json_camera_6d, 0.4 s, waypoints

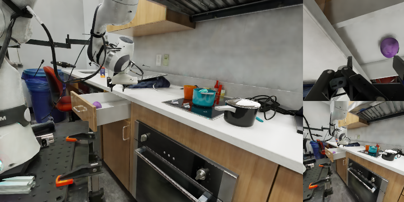R -215 -68 938, -29 63 72, -92 2 -39, 68. Camera 229, 6 -96 -27
{"arm": {"position": [-0.215, -0.068, 0.938], "rotation": [0.265, 0.776, -0.573, -0.919, 0.024, -0.392], "gripper": 0.068}}

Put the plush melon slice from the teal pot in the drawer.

{"arm": {"position": [-0.059, -0.094, 0.893], "rotation": [0.087, 0.646, -0.759, -0.985, -0.060, -0.163], "gripper": 0.068}}
